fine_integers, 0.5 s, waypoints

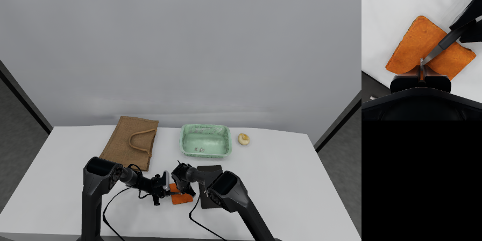R 306 2 22, 3 -4 -100, 67 74 -1, 4. L 288 86 35, 8 -61 -79, 100 9 3, 12. Camera -89 -12 989, 67 4 -74, 4 -100 -2
30612,240,2232,11105,28914,-483,366,28761,8603,3451,17459,18850,-5694,1250

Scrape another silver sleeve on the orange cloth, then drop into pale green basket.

30574,201,2110,11106,28923,-518,0,28530,8482,2978,17514,18927,-5684,0
